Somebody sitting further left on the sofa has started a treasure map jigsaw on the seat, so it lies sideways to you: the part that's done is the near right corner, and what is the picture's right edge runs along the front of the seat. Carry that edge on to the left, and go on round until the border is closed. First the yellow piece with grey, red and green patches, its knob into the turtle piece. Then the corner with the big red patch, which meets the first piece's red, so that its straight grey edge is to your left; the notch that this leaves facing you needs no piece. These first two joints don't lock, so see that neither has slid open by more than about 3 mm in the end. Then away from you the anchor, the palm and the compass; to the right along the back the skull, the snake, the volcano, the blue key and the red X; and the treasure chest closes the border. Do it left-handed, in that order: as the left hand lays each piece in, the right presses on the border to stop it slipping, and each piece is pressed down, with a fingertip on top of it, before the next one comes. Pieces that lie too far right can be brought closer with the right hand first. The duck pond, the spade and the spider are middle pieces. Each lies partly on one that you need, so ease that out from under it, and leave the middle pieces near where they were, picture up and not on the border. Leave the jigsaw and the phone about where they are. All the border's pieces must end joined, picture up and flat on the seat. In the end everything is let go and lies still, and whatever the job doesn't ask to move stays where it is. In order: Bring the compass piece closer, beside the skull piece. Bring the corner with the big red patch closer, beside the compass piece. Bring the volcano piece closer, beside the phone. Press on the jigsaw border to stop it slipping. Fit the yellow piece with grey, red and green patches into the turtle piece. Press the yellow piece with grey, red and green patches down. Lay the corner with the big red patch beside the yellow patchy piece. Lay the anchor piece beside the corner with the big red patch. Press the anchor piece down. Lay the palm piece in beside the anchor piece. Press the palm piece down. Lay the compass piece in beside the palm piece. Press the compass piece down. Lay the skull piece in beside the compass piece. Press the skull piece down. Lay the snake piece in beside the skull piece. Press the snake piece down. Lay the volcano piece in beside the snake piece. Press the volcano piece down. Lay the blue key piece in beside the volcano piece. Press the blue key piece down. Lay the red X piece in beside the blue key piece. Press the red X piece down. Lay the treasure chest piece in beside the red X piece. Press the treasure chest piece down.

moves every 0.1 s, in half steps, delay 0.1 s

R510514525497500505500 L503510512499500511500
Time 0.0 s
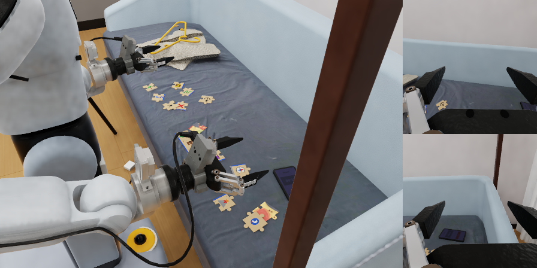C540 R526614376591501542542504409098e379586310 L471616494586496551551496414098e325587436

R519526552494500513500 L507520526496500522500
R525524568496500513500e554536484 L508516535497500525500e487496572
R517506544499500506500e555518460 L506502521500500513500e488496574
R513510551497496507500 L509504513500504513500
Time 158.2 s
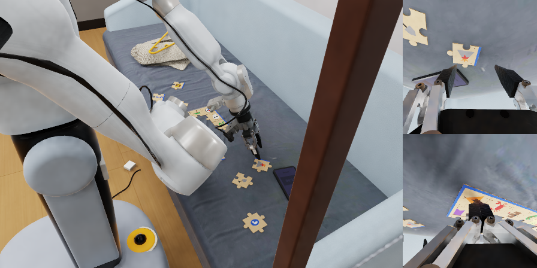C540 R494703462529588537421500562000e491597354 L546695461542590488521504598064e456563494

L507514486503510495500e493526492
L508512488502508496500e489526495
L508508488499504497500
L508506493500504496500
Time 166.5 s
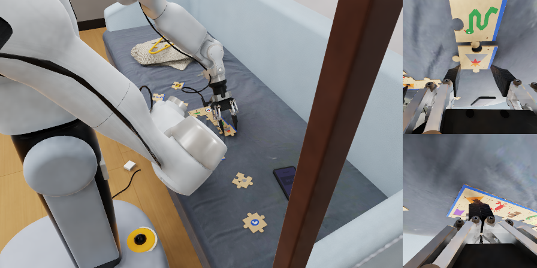C540 R494703462529588537421500562000e491597354 L522700497526587458590494543050e445569504

L498506499
L498504499
hold
hold
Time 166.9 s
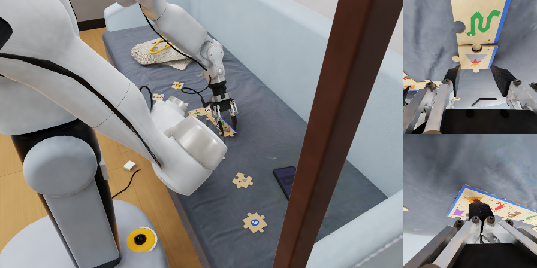C540 R494703462529588537421500562000e491597354 L521701497525587458590494543050e445570503

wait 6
L500502500
hold
hold
hold
L501502498
hold
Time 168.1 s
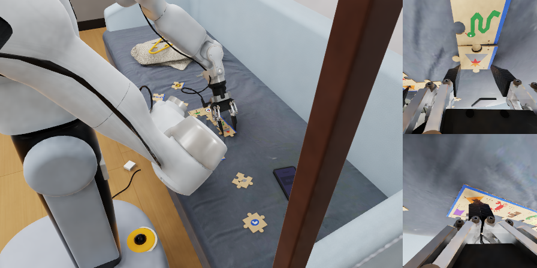C540 R494703462529588537421500562000e491597354 L521701497526587458590494543050e445570503

hold
L500502500
hold
hold
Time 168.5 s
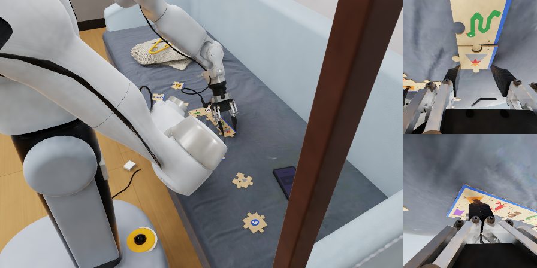C540 R494703462529588537421500562000e491597354 L521702497526587458590494543050e445571502

hold
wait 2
L500502500500500500514
L500500500500500500511
L500500500500500500508
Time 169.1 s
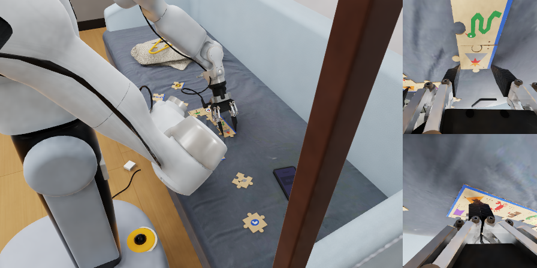C540 R494703462529588537421500562000e491597354 L521702497526587458590494543055e445571502

hold
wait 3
L500492500
L500486500
L495490511500500500460
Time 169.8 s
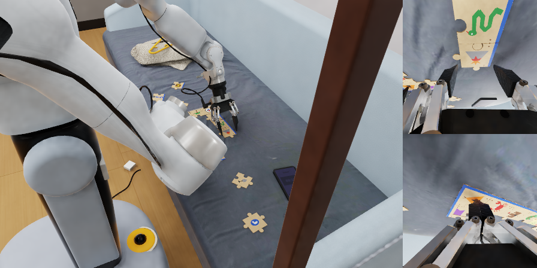C540 R494703462529588537421500562000e491597354 L522701496526587458590494543060e445570503

L490500520500502500460
L488504521499502502469
L490504515502500501488
L496506509
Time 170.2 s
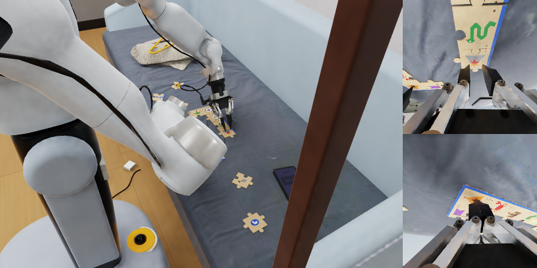C540 R494703462529588537421500562000e491597354 L520700499525587458590494542020e444570504

L491506509
L492508512
L494506504
L497506501
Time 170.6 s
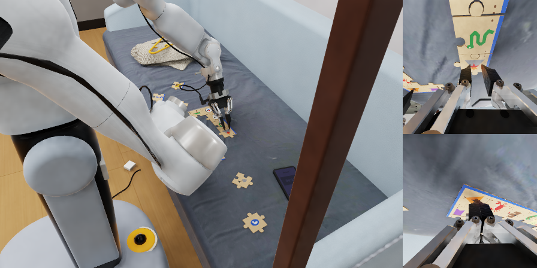C540 R494703462529588537421500562000e491597354 L519701501525587458590494542019e444571504

L499506497
L497506496
L499504497
hold
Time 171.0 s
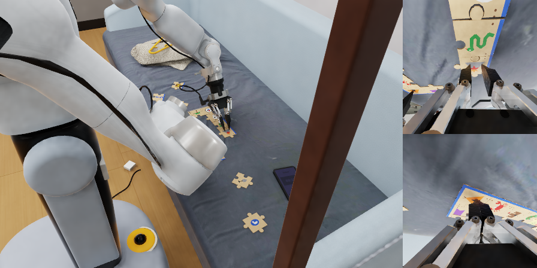C540 R494703462529588537421500562000e491597354 L519702502525587458590494542019e444572503

hold
L497502496
L497502496
hold
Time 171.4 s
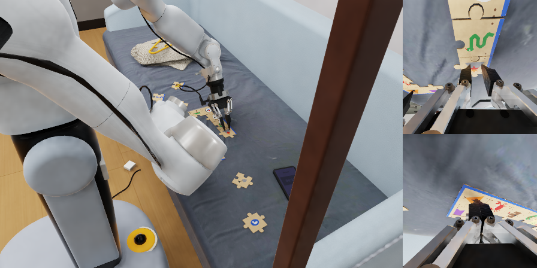C540 R494703462529588537421500562000e491597354 L519702501525587458590494542018e444572503

hold
hold
L498502499
L498504499
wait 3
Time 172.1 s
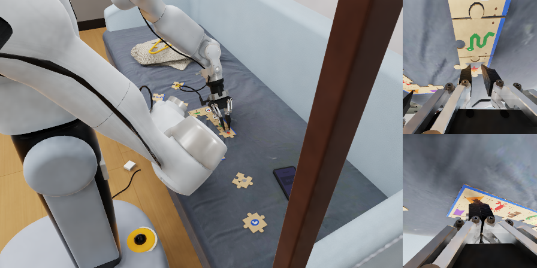C540 R494703462529588537421500562000e491597354 L519702501526587458591494542018e444572503

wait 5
L498496499
L498490499
L481476515504502502500
L467462535506504501500
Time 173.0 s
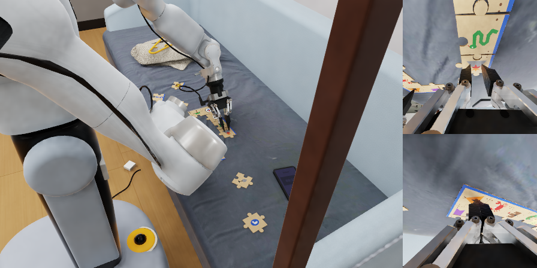C540 R494703462529588537421500562000e491597354 L518701500525587458591494542018e443570505

L456464550511508501540
L449476551513510502540
L443484548510510503535
L443488553511508501516
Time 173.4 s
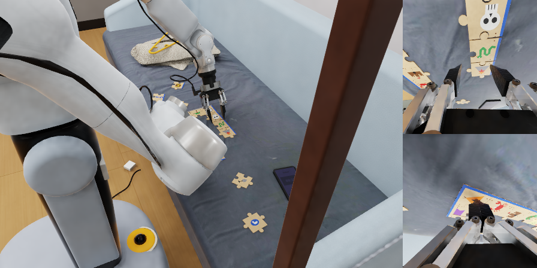C540 R494703462529588537421500562000e491597354 L509696509522590463593492536053e439558514

L444490555513508502506
L444492551512508503500
L446492552513510502500
L445494553513510502500
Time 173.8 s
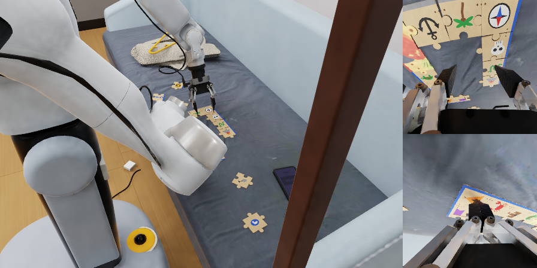C540 R494703462529588537421500562000e491597354 L498695519518593469595491529063e435552520

L443496553512508503500e469480523
L445496553512508503500e469484523
L449496551510508503500
L451496552511510501500
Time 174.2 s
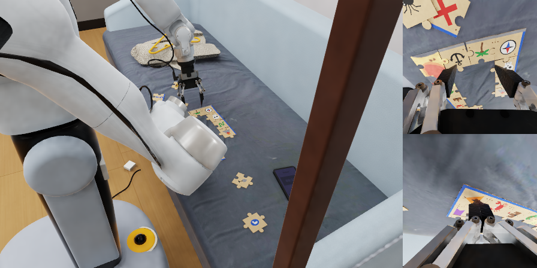C540 R494703462529588537421500562000e491597354 L486695529514596476597491521063e430548524

L445498553512510503500
L443496553512508503500
L446496552512508503500
L443498553512510503500
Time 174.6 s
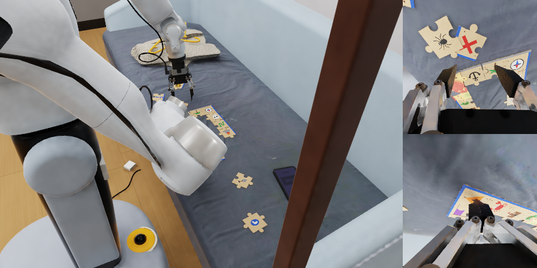C540 R494703462529588537421500562000e491597354 L475695538510598483599492513063e426545527

L444498555511510505500
L445498553509510504500e504482502
L447500554510510503500e512484497
L442502554513510506500
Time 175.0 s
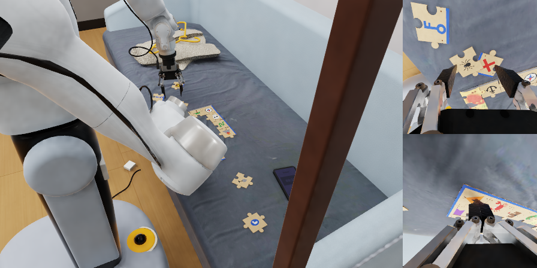C540 R494703462529588537421500562000e491597354 L463695548507599489600494506063e424542528

L448502548511510505500
L468500533505506503500
L473504529505504503500e522500491
L477510529505504503500e532504484
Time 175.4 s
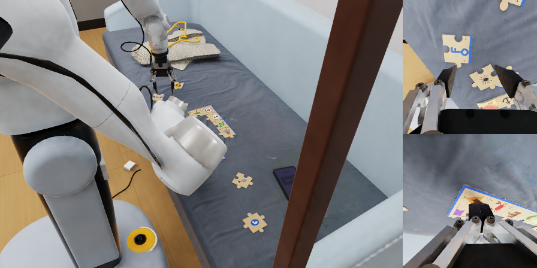C540 R494703462529588537421500562000e491597354 L454696555503600494600497500063e424541528

L476510526507506503500
L483506525505504503500
L485506517
L488504516504502502500e521506488
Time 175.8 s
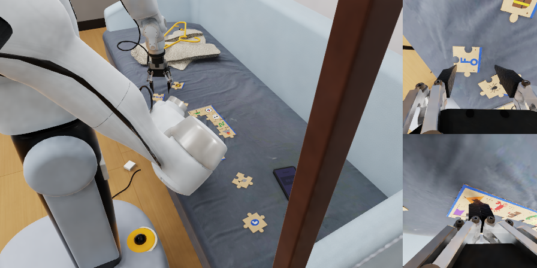C540 R494703462529588537421500562000e491597354 L450698559501600497600499497063e428542526

L489504514e527504486
L489504513504504502500
L493502514
L491502514502504501500
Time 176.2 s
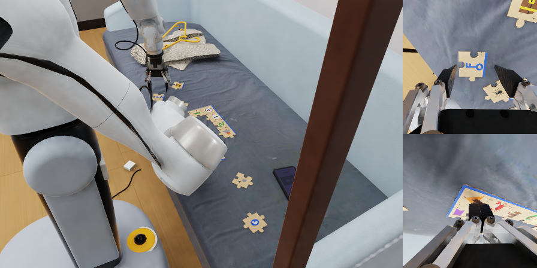C540 R494703462529588537421500562000e491597354 L448699561501600499600499496063e431543525

L497500510
L499500506
L502500505
L502498505
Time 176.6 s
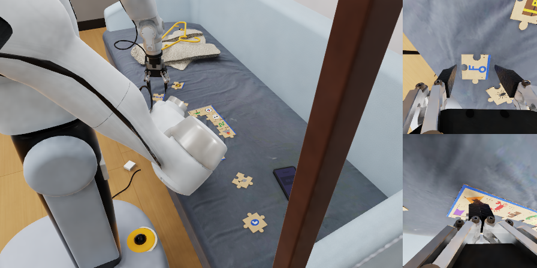C540 R494703462529588537421500562000e491597354 L447699562500600499600500495063e430544525

L503498504
L503498504
L503498504
L503498504
L503498504
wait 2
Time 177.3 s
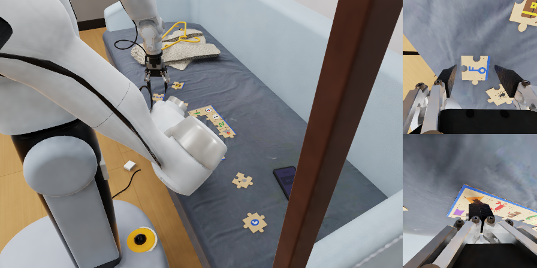C540 R494703462529588537421500562000e491597354 L447699563500600499600500495063e430544524

hold
L500506500
L500512500
L499518497
L501518494
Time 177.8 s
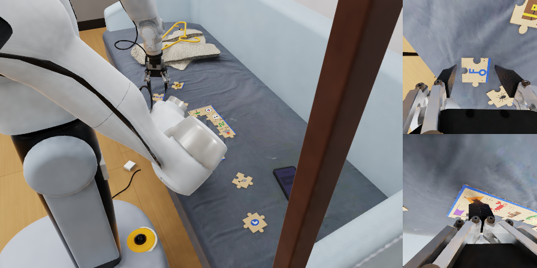C540 R494703462529588537421500562000e491597354 L447700563500600500600500494063e430545524

L503512495
L502506496
hold
hold
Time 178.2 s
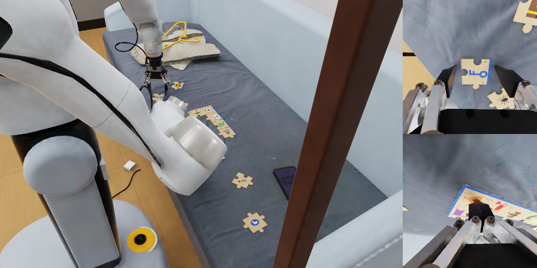C540 R494703462529588537421500562000e491597354 L447702563500600500600500494063e431547524

L502502496
L502502496
hold
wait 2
L500500500500498500475
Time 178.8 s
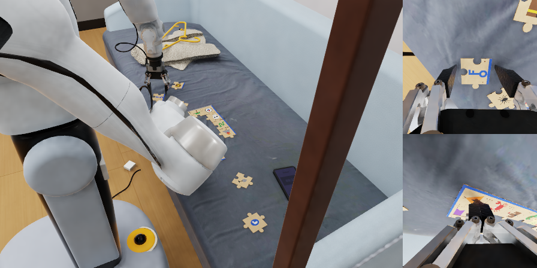C540 R494703462529588537421500562000e491597354 L447702563500600499600500495063e431548524

L500500500500498500475
L498500499502500501483
L497500501502500501490
L497500501500500500490
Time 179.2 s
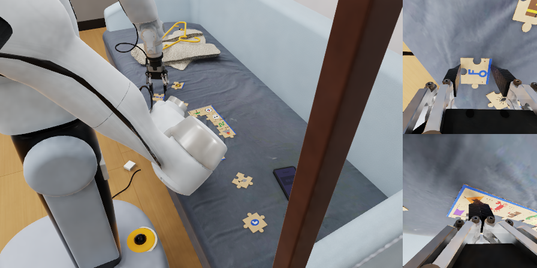C540 R494703462529588537421500562000e491597354 L447702563501600500600499495050e431547524

L499500502500500500490
L513482486500498500490
L529464472500494500490
L550464457500492500490
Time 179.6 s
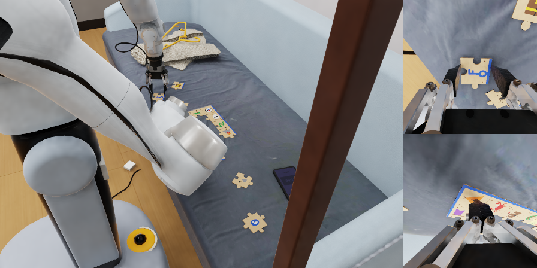C540 R494703462529588537421500562000e491597354 L448700561500600500600500496050e431545524

L556476449500492500490
L559484442498492499490
L538488463
L539492466499494497490
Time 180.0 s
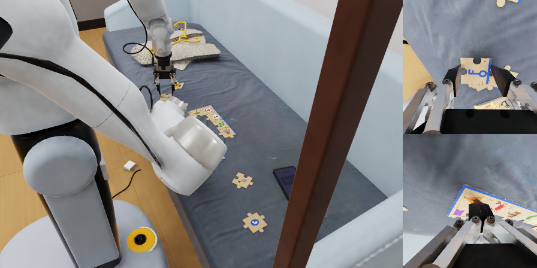C540 R494703462529588537421500562000e491597354 L458696552500600500600500502050e436539522

L544494459500490500490
L561492443498492499490
L544492464
L539496466498496499490
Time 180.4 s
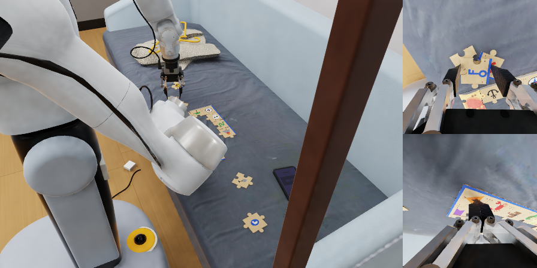C540 R494703462529588537421500562000e491597354 L466695545500600500600500508050e439537520

L544498459500490500490
L561498443499490497490
L539498461
L537498465500496500490
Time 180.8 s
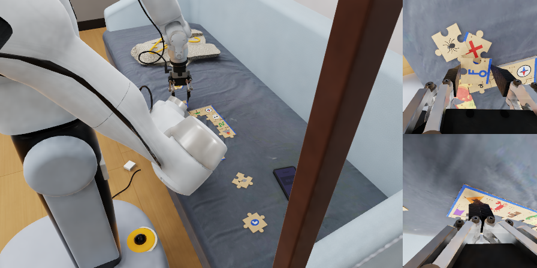C540 R494703462529588537421500562000e491597354 L475695537501600500599499514050e443537517

L544498459502492501490
L563498444498492499490
L540498464
L537500469500496500490
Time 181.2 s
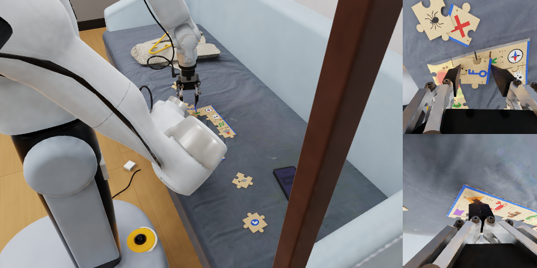C540 R494703462529588537421500562000e491597354 L483694529500600499598500518050e447538514

L543500461500492500490
L561500443499492497490
L537498465
L534500466500494500490
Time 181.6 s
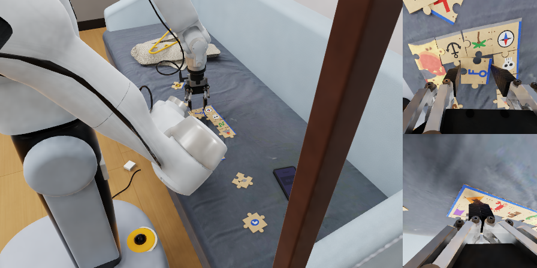C540 R494703462529588537421500562000e491597354 L491694521501600500597499523050e451539510

L543500461500490500490
L562500441498492499490
L540500464
L538502467500494500490e505516489
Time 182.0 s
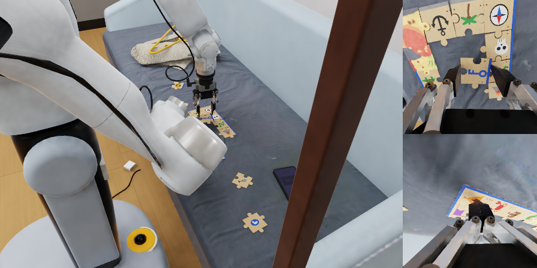C540 R494703462529588537421500562000e491597354 L500694513500600499596500529050e455542506

L543502461500490500490e507522486
L558502444499490497490
L540500464
L537504465500496500490
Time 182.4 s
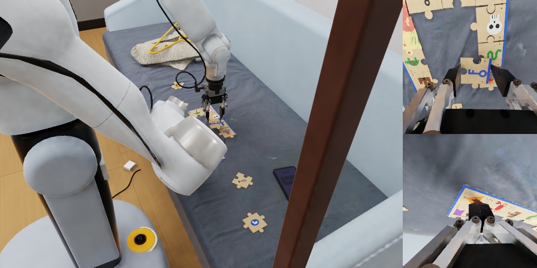C540 R494703462529588537421500562000e491597354 L508695506501600500594500534050e457545502

L543508461500492500490
L554508448498492499490e509538473
L537506465e500532487
L530510475499494497490
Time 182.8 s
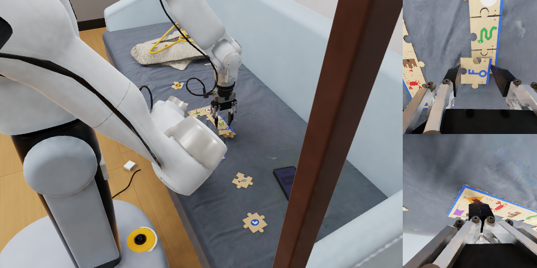C540 R494703462529588537421500562000e491597354 L516696498500600500592500538050e460550497

L526514479
L523514476500496500490
L520512481
L518510486500496500490e496526489
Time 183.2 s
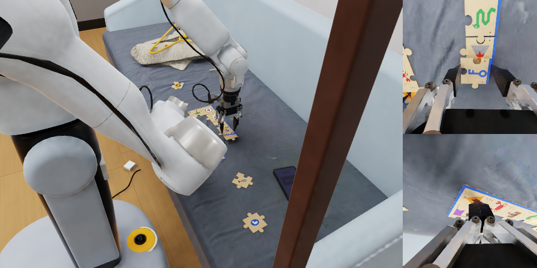C540 R494703462529588537421500562000e491597354 L520699494500600500591500541050e460556493

L514508489e493524497
L511506486
L512506490
L512506490498498499490
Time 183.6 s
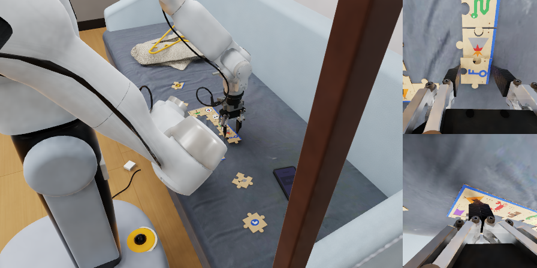C540 R494703462529588537421500562000e491597354 L522700492500600500591500542050e460560491

L512506490
L507502495
L504500495
hold
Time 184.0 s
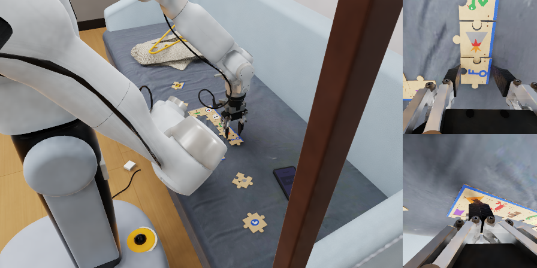C540 R494703462529588537421500562000e491597354 L524701491500600500590500543050e460562489

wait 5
L500500500500496500490
L500500500500494500490
L500504500
L499506502
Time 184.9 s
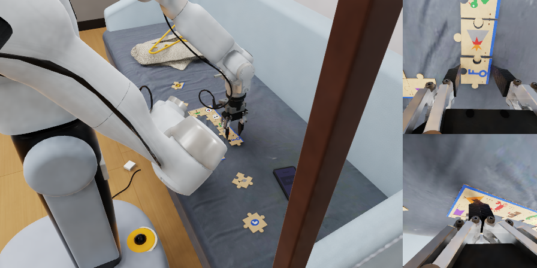C540 R494703462529588537421500562000e491597354 L524701490500600499589500545050e460562489

L499504502
hold
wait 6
L502500501
hold
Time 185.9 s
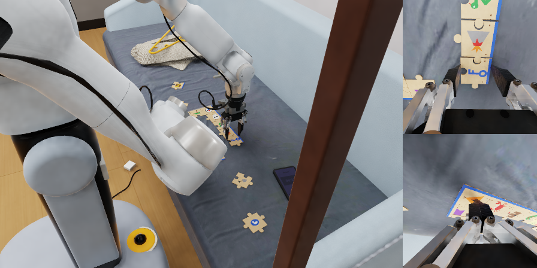C540 R494703462529588537421500562000e491597354 L524702491501600499589500545050e460563488

hold
hold
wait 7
L500502500
hold
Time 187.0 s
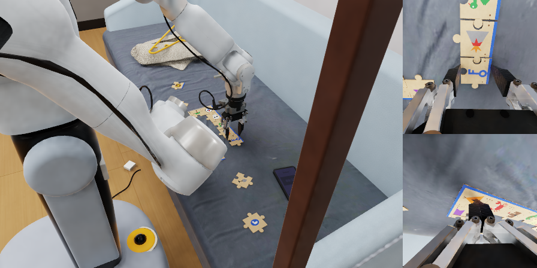C540 R494703462529588537421500562000e491597354 L524702491501600499589500545050e460563488

hold
hold
L500502500
hold
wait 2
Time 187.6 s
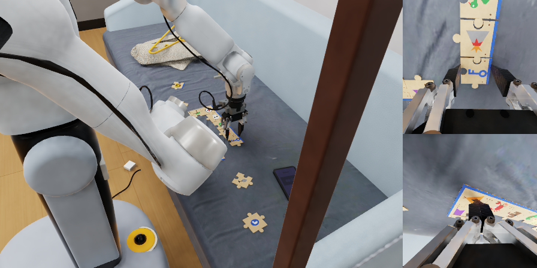C540 R494703462529588537421500562000e491597354 L524702491501600499589500545050e460563488

L500502500
Le493510505
Le493510505
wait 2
L500500504
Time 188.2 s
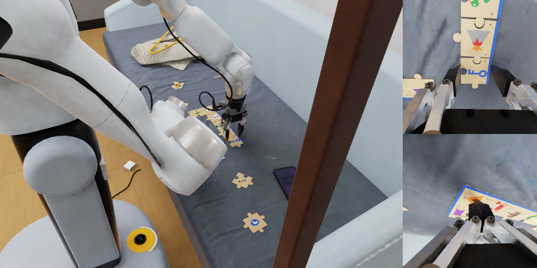C540 R494703462529588537421500562000e491597354 L524703490501600499589500546050e459564488

L500500504
hold
hold
hold
